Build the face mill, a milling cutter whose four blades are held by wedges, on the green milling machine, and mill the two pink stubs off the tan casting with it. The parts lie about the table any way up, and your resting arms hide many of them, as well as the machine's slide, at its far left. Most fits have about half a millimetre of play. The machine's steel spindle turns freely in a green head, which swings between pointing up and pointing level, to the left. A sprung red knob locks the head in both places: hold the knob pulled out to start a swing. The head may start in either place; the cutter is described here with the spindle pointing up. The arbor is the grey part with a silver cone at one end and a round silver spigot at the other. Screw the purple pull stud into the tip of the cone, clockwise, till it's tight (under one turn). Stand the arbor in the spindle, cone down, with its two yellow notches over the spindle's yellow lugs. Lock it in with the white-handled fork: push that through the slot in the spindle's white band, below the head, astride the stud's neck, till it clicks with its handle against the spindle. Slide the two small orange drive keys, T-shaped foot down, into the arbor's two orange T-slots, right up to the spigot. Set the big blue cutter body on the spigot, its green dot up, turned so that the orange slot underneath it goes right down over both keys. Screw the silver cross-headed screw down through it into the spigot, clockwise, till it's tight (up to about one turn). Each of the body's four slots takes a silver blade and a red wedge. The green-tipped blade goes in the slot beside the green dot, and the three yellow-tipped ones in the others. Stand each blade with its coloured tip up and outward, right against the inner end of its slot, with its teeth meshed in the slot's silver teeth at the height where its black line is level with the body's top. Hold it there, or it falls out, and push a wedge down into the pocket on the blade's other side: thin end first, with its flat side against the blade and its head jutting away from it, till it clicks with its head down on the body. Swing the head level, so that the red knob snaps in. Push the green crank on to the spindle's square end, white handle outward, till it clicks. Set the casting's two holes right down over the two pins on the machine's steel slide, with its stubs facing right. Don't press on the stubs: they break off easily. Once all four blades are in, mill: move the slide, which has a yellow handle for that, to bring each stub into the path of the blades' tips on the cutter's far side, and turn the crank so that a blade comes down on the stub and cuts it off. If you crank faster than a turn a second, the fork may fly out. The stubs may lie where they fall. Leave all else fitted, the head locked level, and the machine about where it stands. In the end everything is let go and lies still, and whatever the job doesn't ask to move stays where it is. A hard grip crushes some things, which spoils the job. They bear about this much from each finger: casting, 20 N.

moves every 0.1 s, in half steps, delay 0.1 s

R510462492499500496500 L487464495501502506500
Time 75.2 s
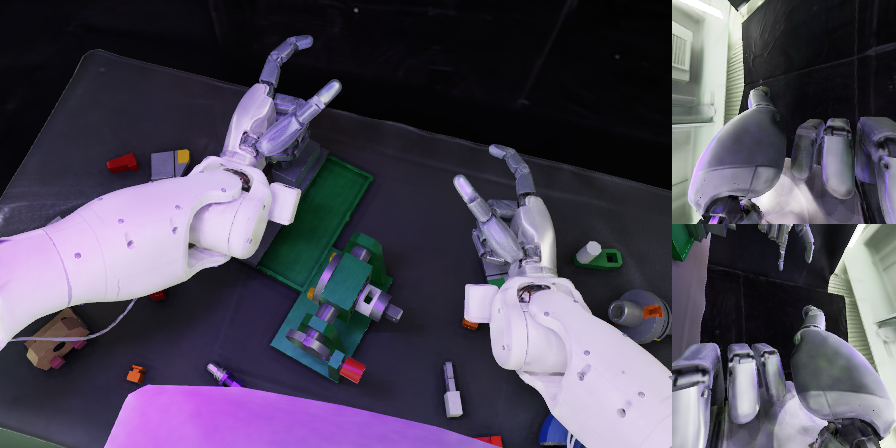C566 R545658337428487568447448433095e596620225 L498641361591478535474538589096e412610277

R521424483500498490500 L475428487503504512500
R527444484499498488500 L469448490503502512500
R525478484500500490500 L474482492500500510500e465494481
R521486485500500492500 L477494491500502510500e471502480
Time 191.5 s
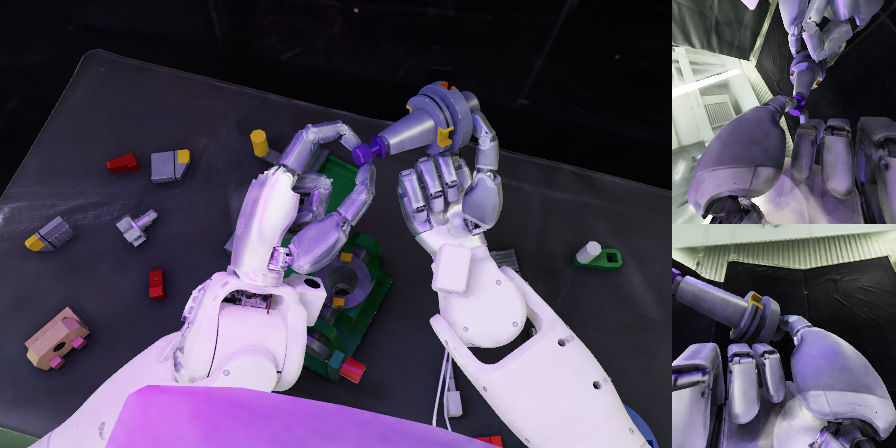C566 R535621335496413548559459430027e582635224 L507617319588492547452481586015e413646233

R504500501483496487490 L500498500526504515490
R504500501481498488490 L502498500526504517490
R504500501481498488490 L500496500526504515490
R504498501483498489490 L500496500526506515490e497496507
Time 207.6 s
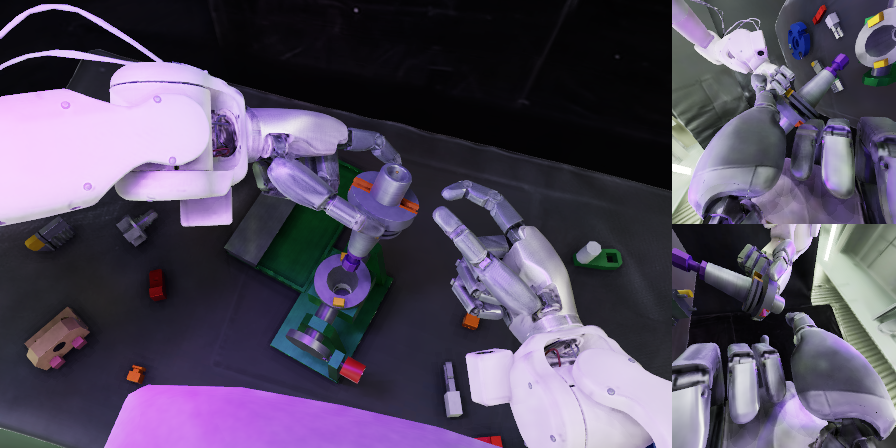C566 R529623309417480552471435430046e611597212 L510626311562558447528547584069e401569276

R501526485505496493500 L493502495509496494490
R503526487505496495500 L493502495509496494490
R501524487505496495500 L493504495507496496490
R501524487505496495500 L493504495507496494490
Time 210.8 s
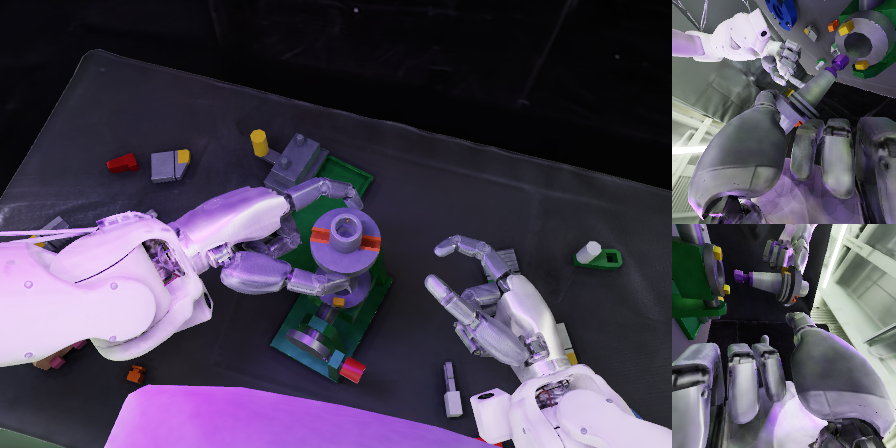C566 R530644300410487542471447420046e609607207 L501634303584551483518503598069e387579265

L498506498
Re498510490 L497506497502498500490
Re498512490 L498504498
hold
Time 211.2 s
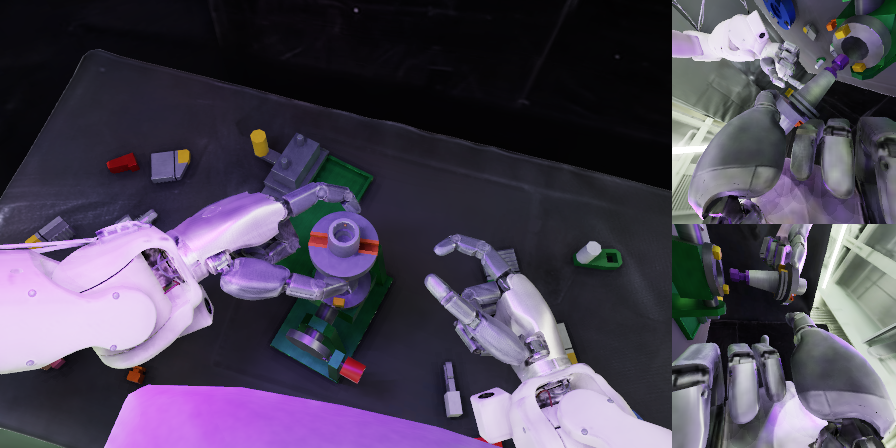C566 R530643300410487542471447420046e609608206 L500635302585550485517501598069e387580265

hold
hold
hold
hold
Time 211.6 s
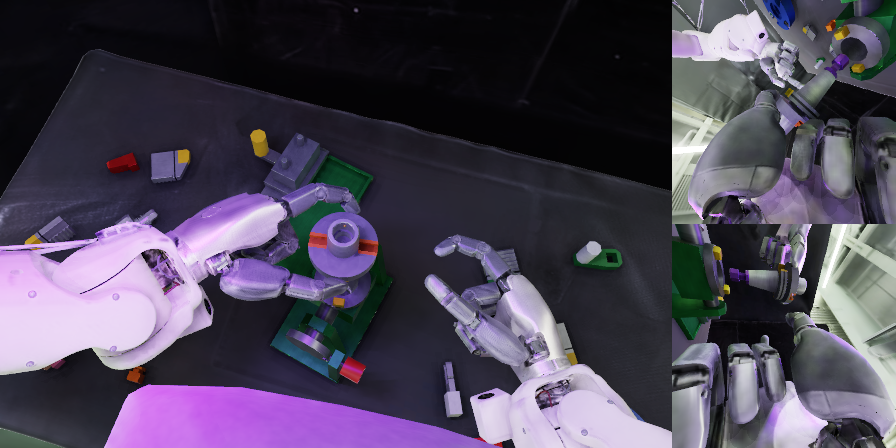C566 R530644300410486542471447420046e609608206 L500635302585550485517501599069e387580265

hold
hold
L502512500500502500490
L502524502500506500490
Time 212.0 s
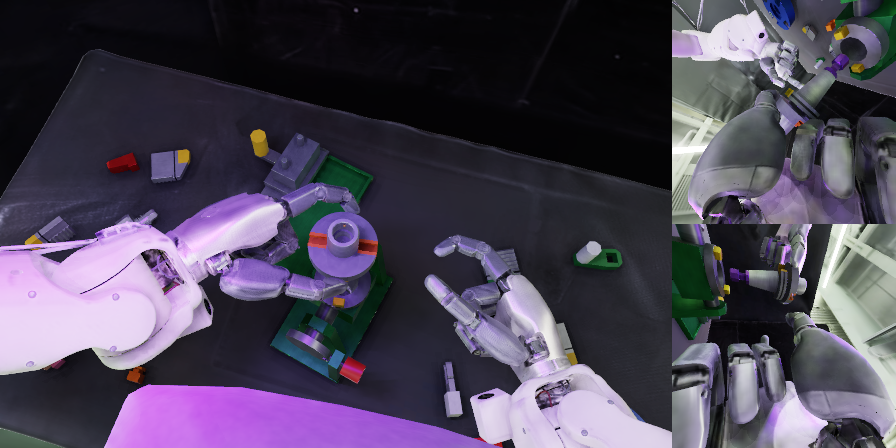C566 R530644300410487542471447420046e609608206 L500636302585550485517501599069e387581265

L502526500500506498490
L502524498
L502522498
L502520498
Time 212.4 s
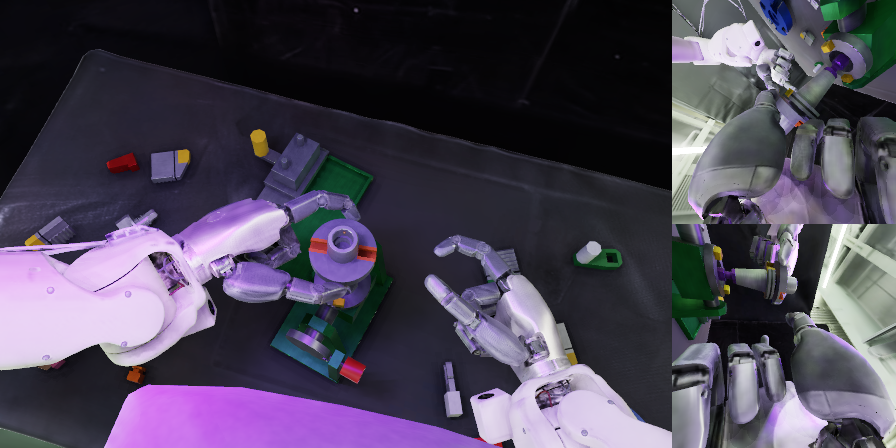C566 R530644300410487542471447420046e609608206 L500641302585550483519501598069e389582267

L502518498
L502516498
L502514498
L502514500
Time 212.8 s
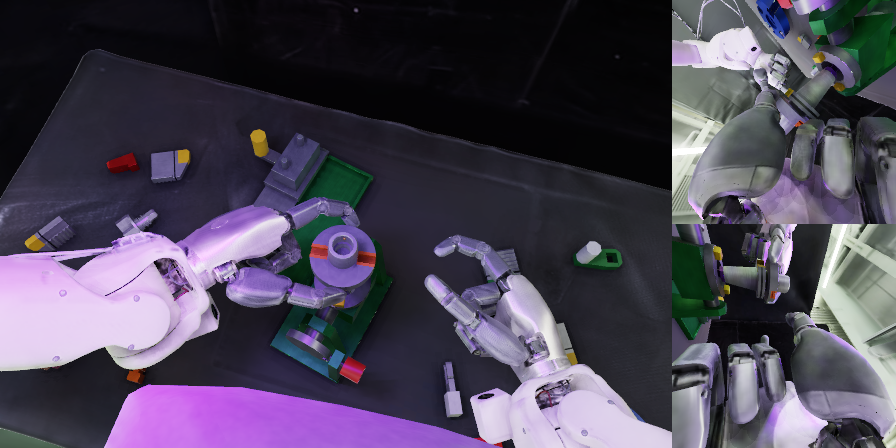C566 R530644300410487542471447420046e609608206 L500645302585550483519501598069e390584269

L502512500
L502510498
L500510498
L500508498
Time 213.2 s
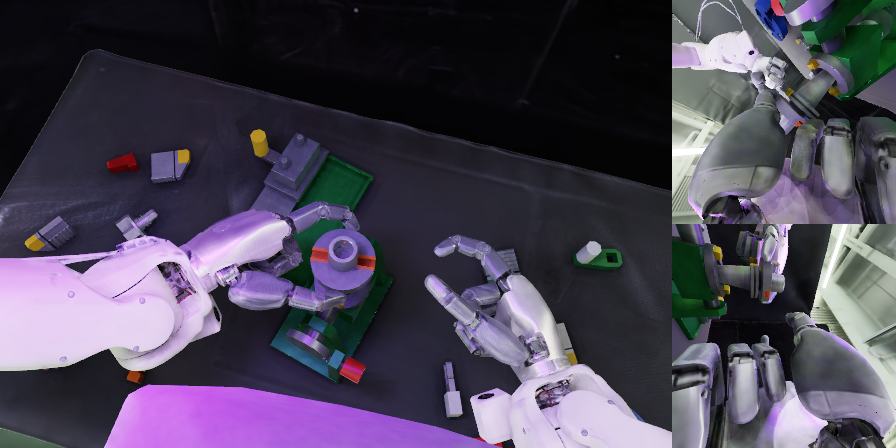C566 R530644300410487542471447420046e609608206 L500648302585550483520501598069e391585270

L502506500
L502506500
L502506498
L502506498
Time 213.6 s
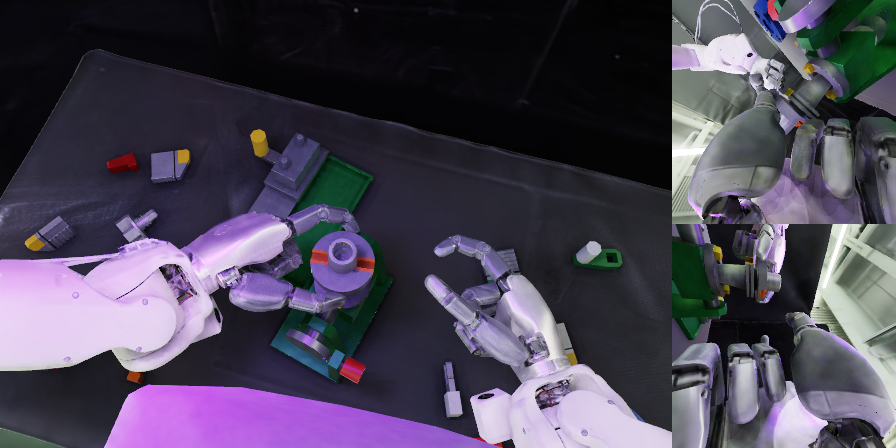C566 R530644300410487542471447420046e609608206 L500649302585550483520501598069e392586270

L502506500
L502506500
L502506498
L500506498
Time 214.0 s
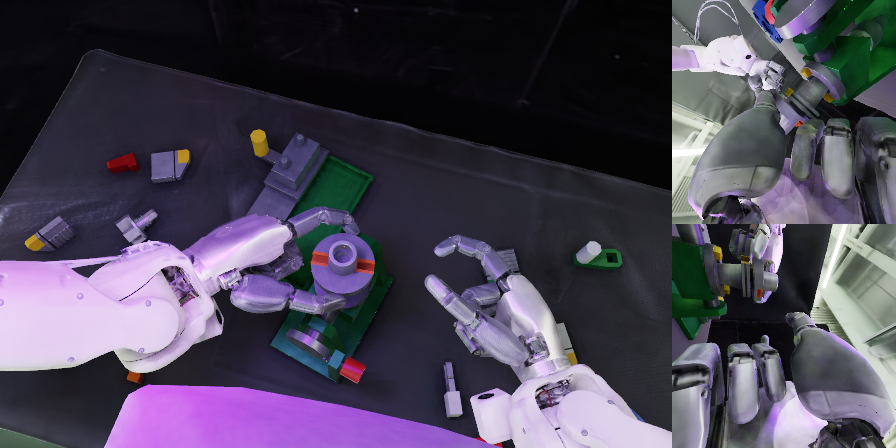C566 R530644300410487542471447420046e609608206 L500651302585550483520501598068e392586271

L500506500
L502506500
L502506498
L502504498
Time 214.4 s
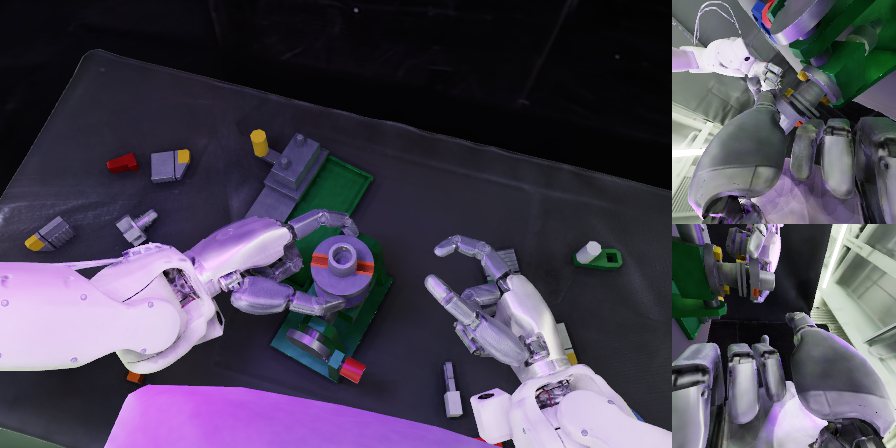C566 R530644300410487542471447420046e609608206 L500652302585550483520501598068e393587271

hold
hold
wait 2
L500502500
L500506500
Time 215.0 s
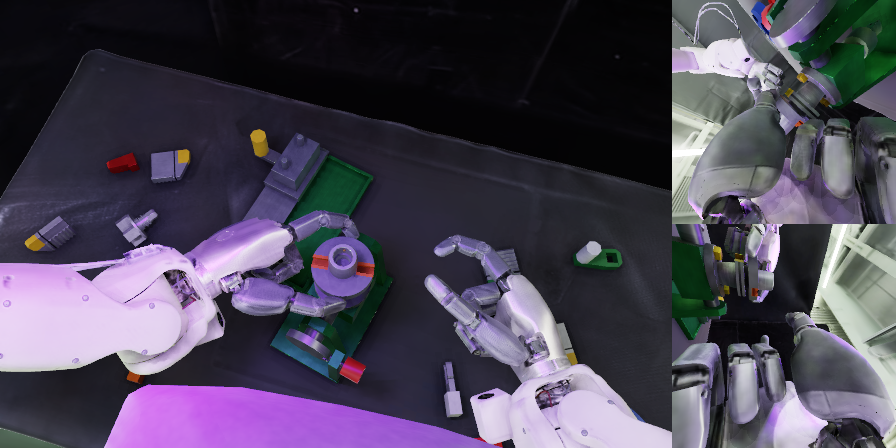C566 R530644300410487542471447420046e609608206 L500653302585550482520501598068e393587271

L500508500
L500508500
L502506500
L502506500
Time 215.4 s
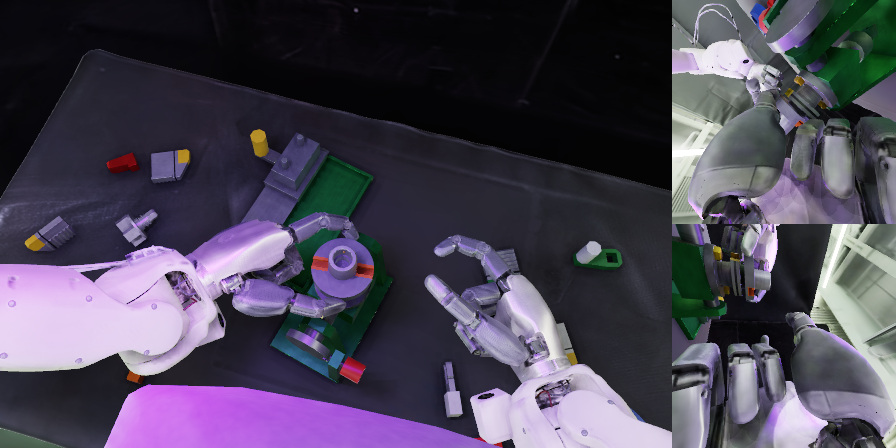C566 R530644300410487542471447420046e609608206 L500654302585550482520501598068e393588272

L500506500500500502490
L500506500
hold
hold
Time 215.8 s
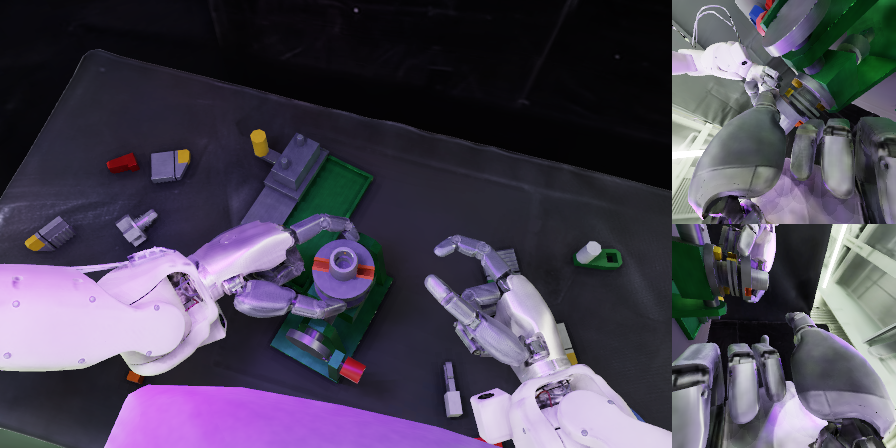C566 R530644300410487542471447420046e609608206 L500655302585550483520501598068e394588272

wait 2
L500504500
L500506500
L500506500
L500504500
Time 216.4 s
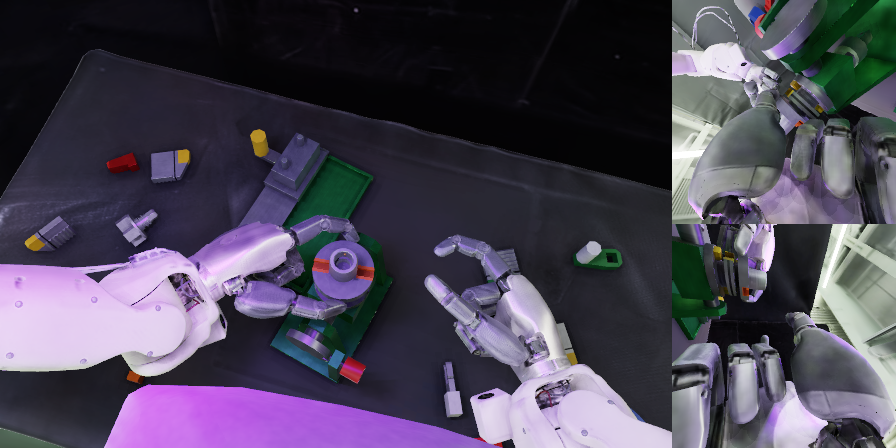C566 R530644300410487542471447420046e609608206 L500656302585550483520501598068e394589272

L500504500
L500506500
L500506500
L500504500
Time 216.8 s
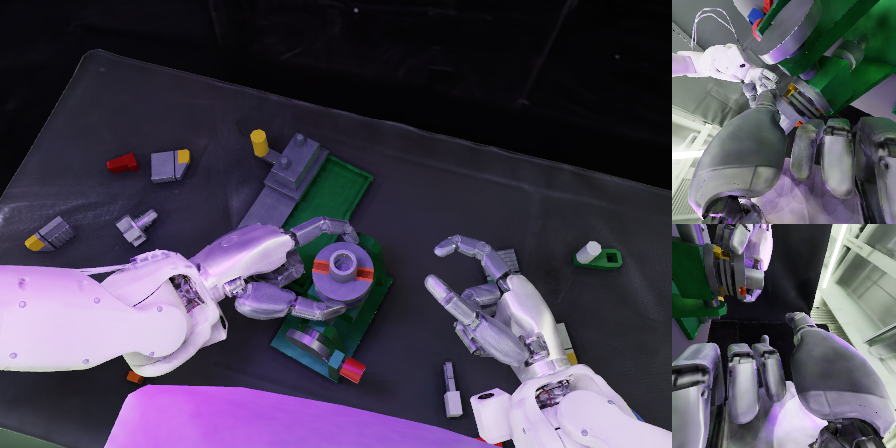C566 R530644300410487542471447420046e609608206 L500658302585551483520501598068e395589272

L500504500
L500506500
L500506500
hold
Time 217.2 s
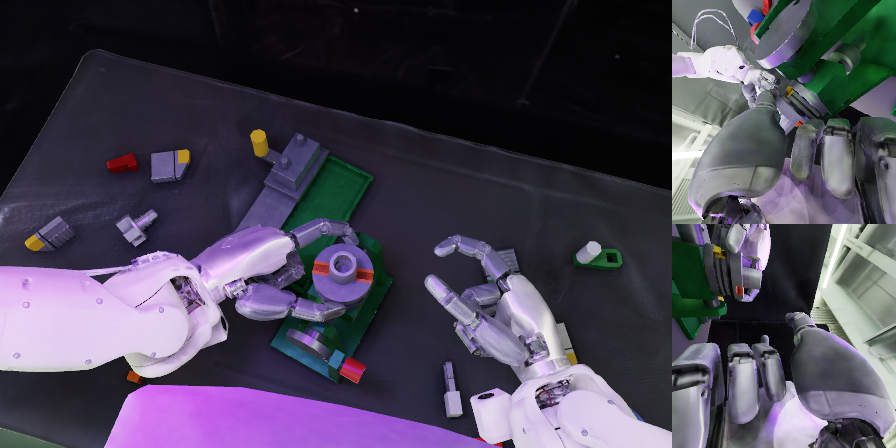C566 R530644300410487542471447420046e609608206 L500659302585550483520501598068e395590273

Le495510495
Le495508495
hold
hold
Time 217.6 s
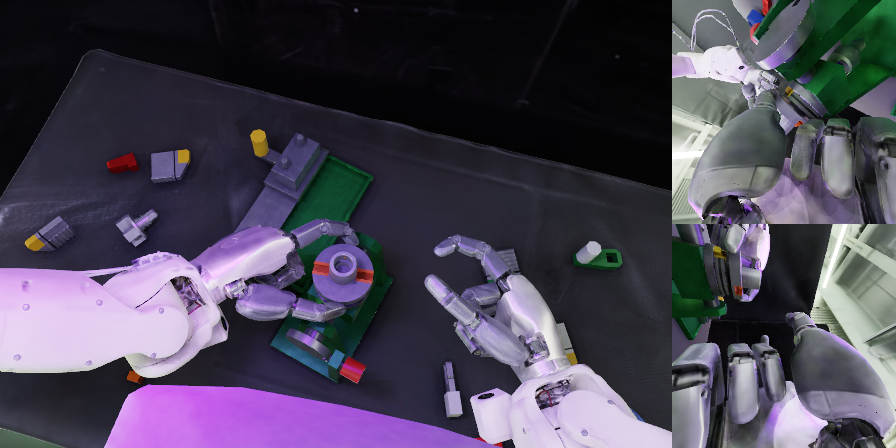C566 R530644300410487542471447420046e609608206 L500659302585550483520501598068e395591272

hold
hold
L500502502500514500490
L500500502500530500490
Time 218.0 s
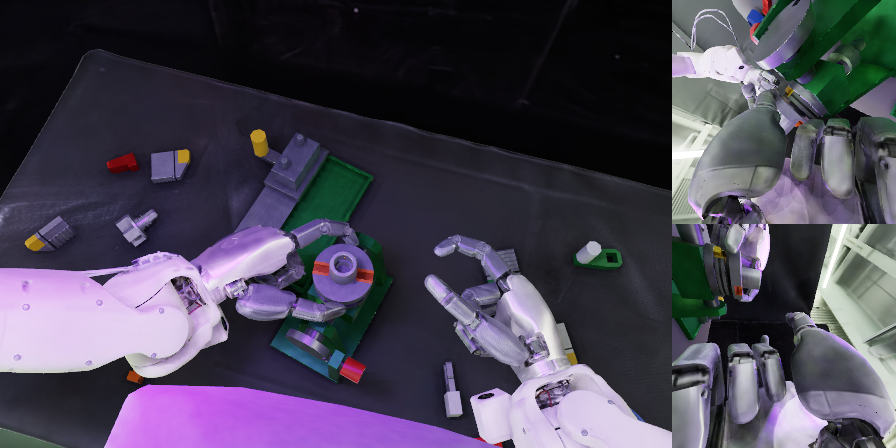C566 R530644300410487542471447420046e609608206 L500659302584550481522501598068e395591272

L498500502500534500490
L498500502500534500490
L500500502500534500490
L500500502500534500490
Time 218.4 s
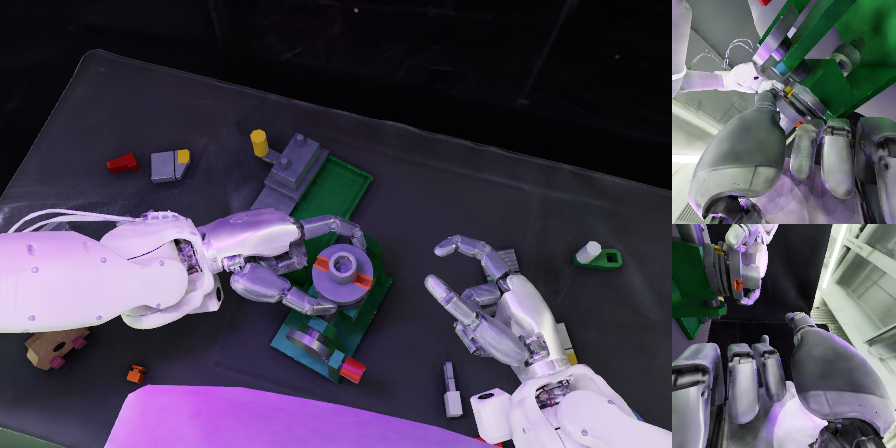C566 R530644300410487542471447420046e609608206 L500659303578550462543501590068e397590274

L500500502500518500490
hold
hold
hold
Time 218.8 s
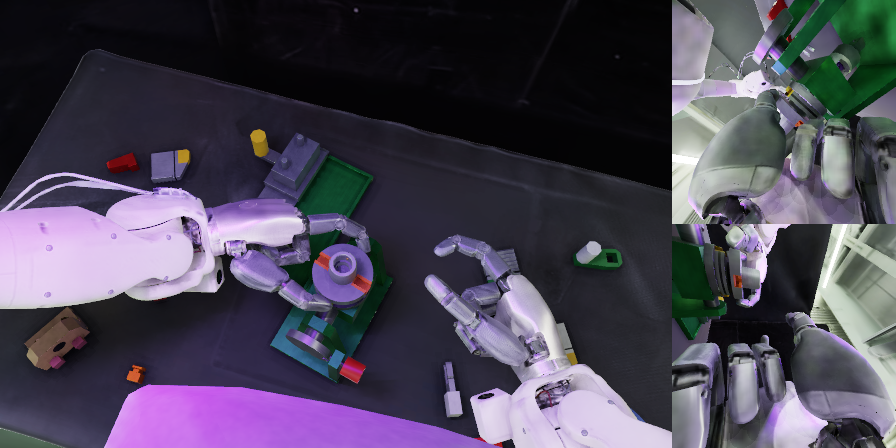C566 R530644300410487542471447420046e609608206 L500659304572550451556501583068e401591277

L500500500500500500520
L500500500500500500520
L500500500500500500517
hold
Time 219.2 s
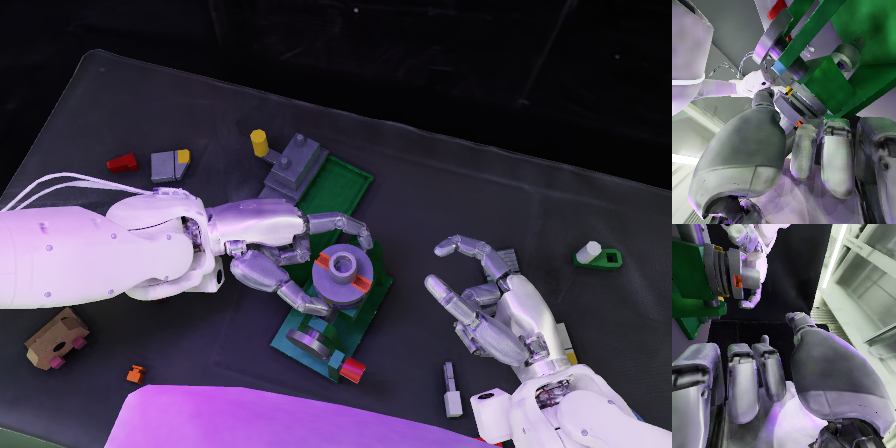C566 R530644300410487542471447420046e609608206 L500659304572550451556501583082e400591276

hold
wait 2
L475484516
L450466534
L466476524
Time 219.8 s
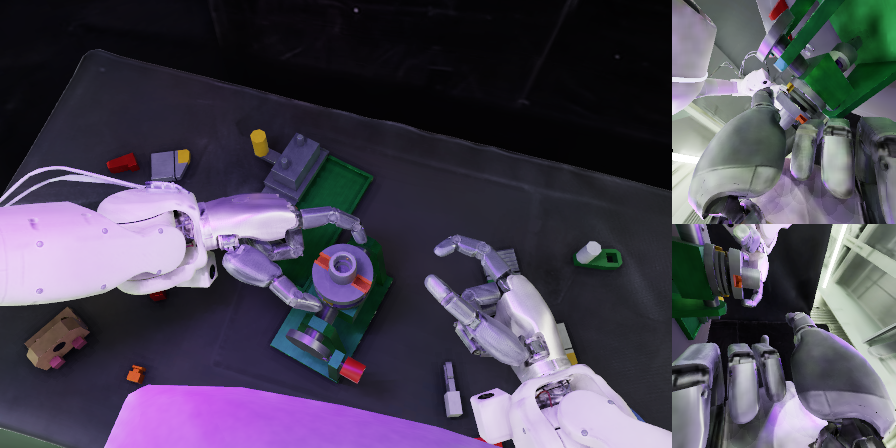C566 R530644300410487542471447420046e609608206 L497656306572550451556501583083e399590276

L491494506
hold
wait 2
R506502501500498498500 L499488496502502502500
R515502501501496496500 L501476494506504501500
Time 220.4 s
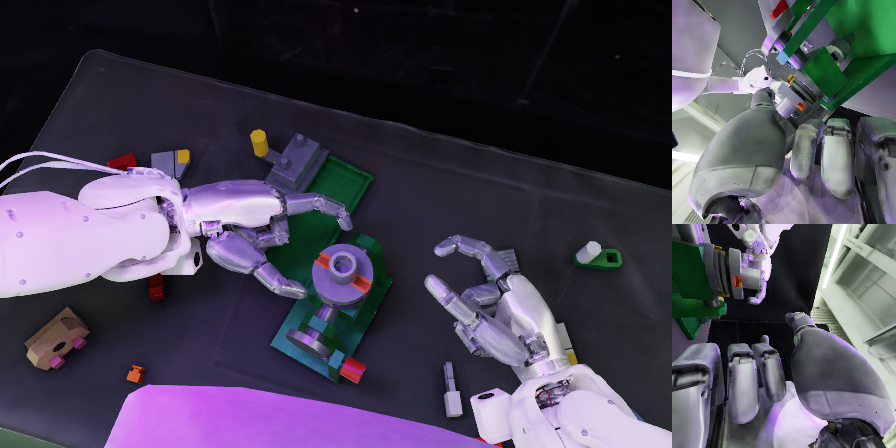C566 R530644300410487541471447420046e609608206 L494654307571550451556501583083e397588274

R519500502 L501472496508506498500
R517502502502498498500 L501474496506506499500
R517502502502496498500 L501472494506506499500e485502487
R516500500502496498500 L501472494506506499500e482504485
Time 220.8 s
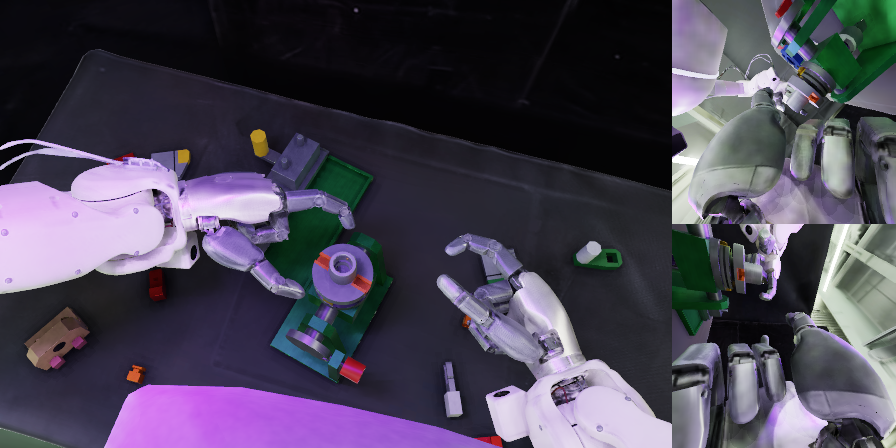C566 R534644300409489539472448419046e610607204 L494648306570552451560496580083e395585273

R516500500501498496500 L499476494506504501500
R516502500501498496500 L501474494506504501500
R511502502 L500484498
R513500501502498500500 L499486496506504499460
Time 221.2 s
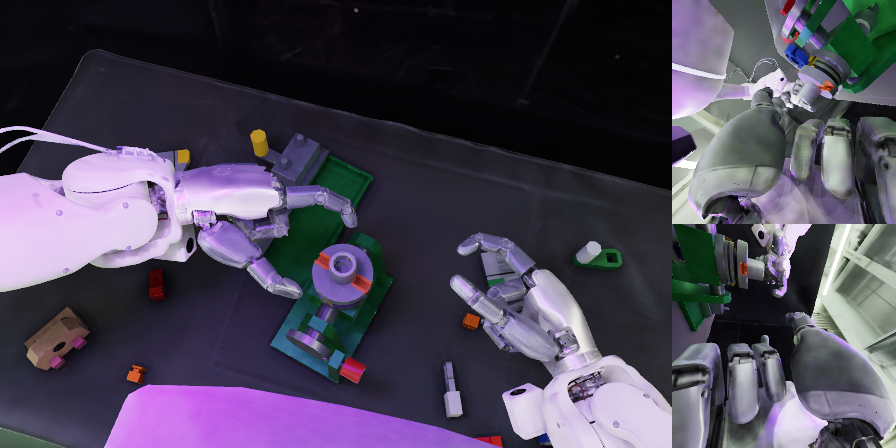C566 R537644300408491537472449418046e611605203 L494643305568554451562493578083e392585271

R516500500503496497500 L502478491508506500460
R519500502 L502472491508506500471
R519500502502496498500e501504487 L503474493508508500486e490502490
R518502500e501504487 L503474493508508500500e490506490
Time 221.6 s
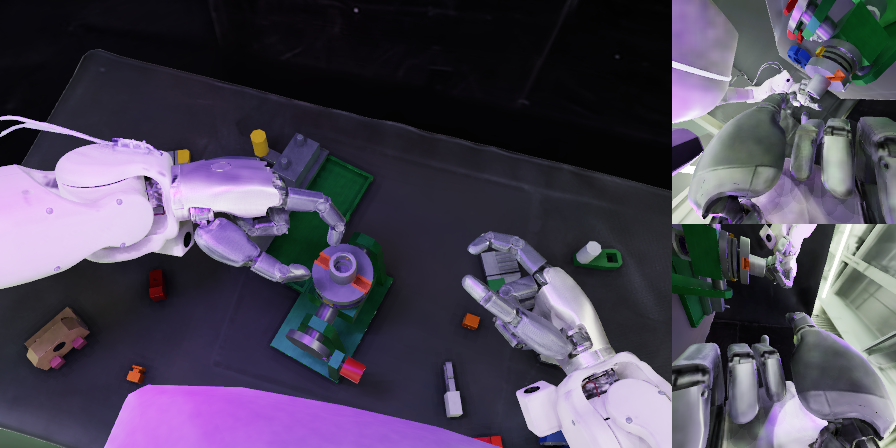C566 R541644301407492535473451417046e611605202 L495638303566557451566488574031e391583270

R518504500501498496500 L500476492506506501500
R519500502501496496500 L500474492508506500500
R513500501 L501484496506504499500
R504500501 L506490490508506500500
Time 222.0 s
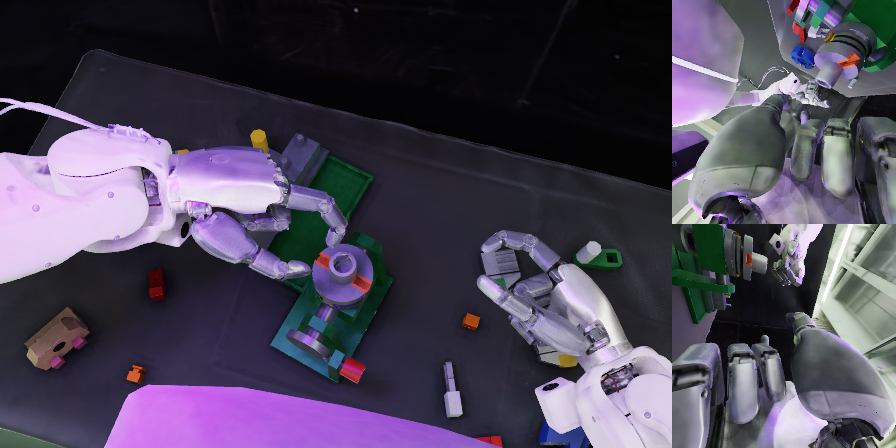C566 R544645301406493532474452416046e611605201 L495633302563560451570484570027e389583268

L510488481513510503500
L512484479515512505500
L512486481515510505500
L513498483513508505500
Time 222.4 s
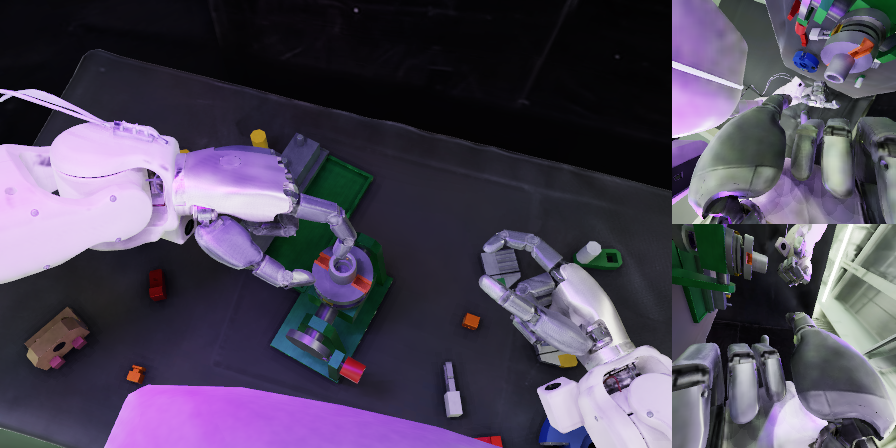C566 R545645301406494532474452416046e611604201 L496631298559565452574480564027e389581268

L515510482513508505500
L516512480514510507500
L514512480512510508500
L511508485509506504500e503508503
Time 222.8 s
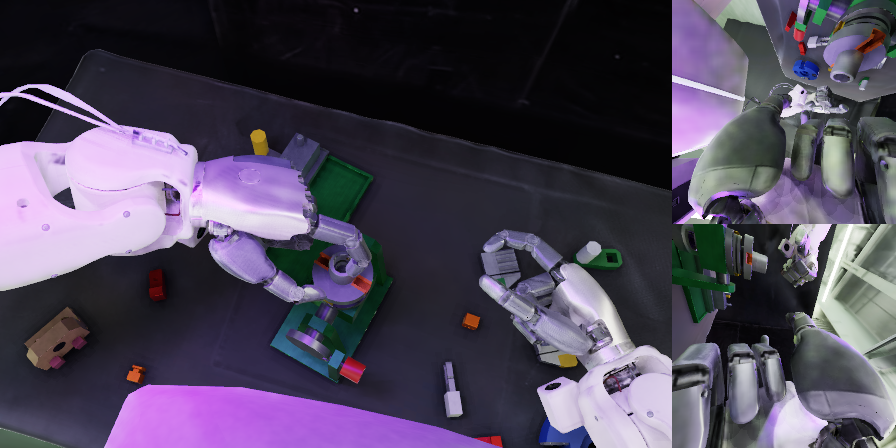C566 R545645301406494532474452416046e611605201 L500632294551573455580478555027e391580270

L511510485509506504500e503510503
Re498510492 L511518485510506506500
Re498510492 L515518482512506506500
R500504498 L515518482512506506500
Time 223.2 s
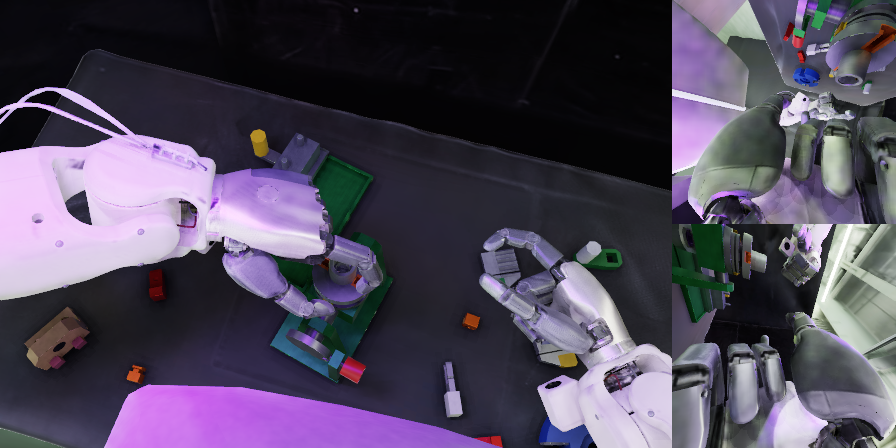C566 R545645301406494532475453416046e611605200 L502635290546578459584477550027e392581271

L515516482512508506500
L510510488507506505500
L510510490507504505500
L513516485512506506500
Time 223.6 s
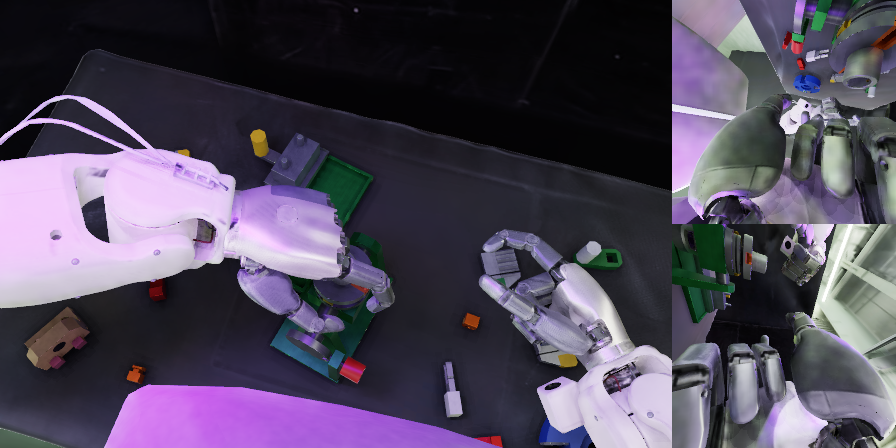C566 R545645301406493532475452416046e611606200 L505637287542582462586477545028e394581272

L515518482512506506500
L515516482510506506500
L513516483510508506500
L510512488509506504500
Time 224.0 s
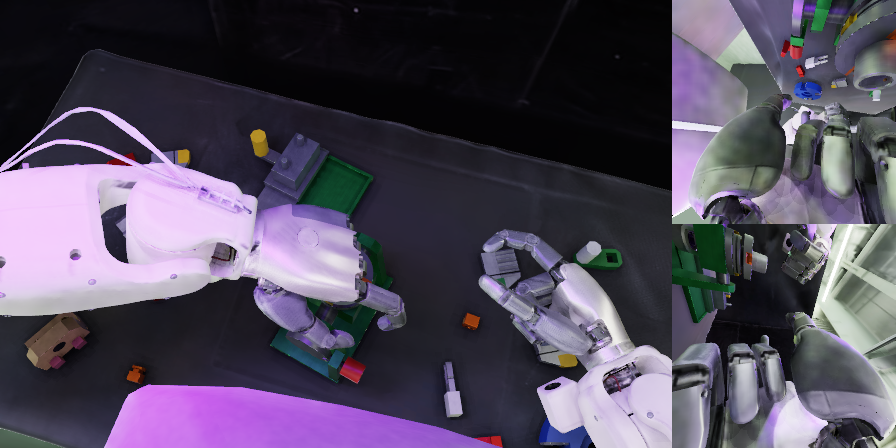C566 R545645301406494532474452416046e611606200 L508641283536588467590477538028e397580275

L510512488509504504500
L513516485510506506500
L515516482510508506500
L515516482512508506500
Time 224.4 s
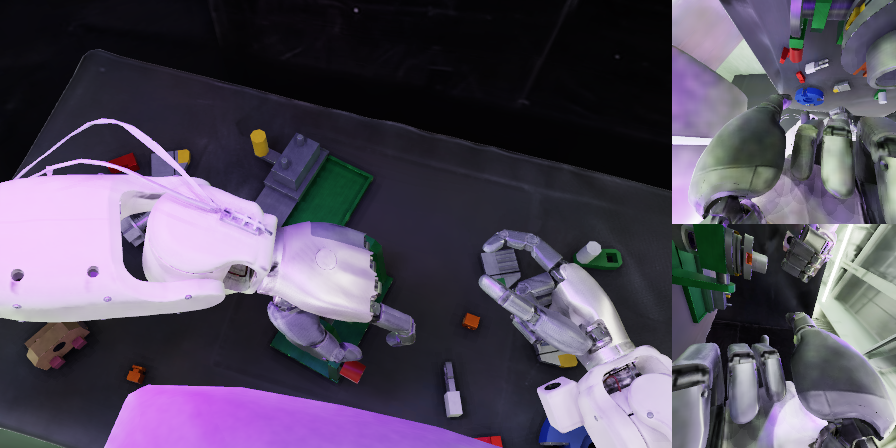C566 R545645301406494532474452416046e611606200 L510644280531591472592479532028e400580277

L513518483512506506500
L510512488507504505500
L510510488507504505500
L513516485512506506500
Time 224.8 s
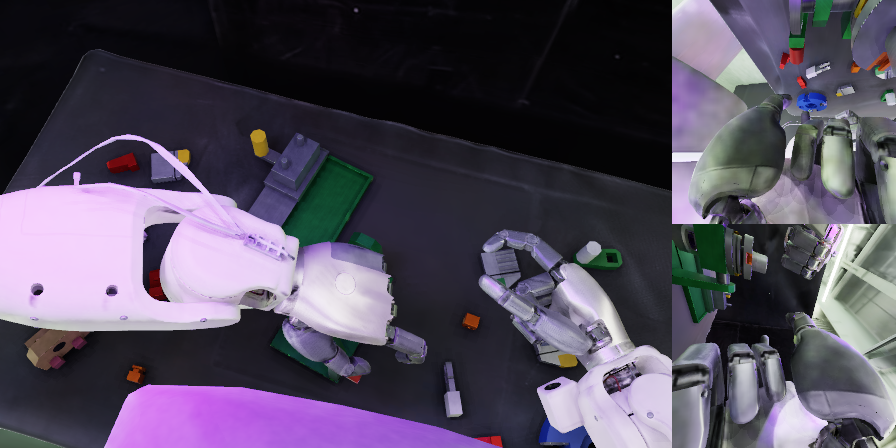C566 R545645301406494532474452416046e611606200 L513647277526594478594480527028e404580279

L515518482512508506500
L515516482512508506500
Re498508492 L513516483512506508500
Re498510492 L510512488507504505500
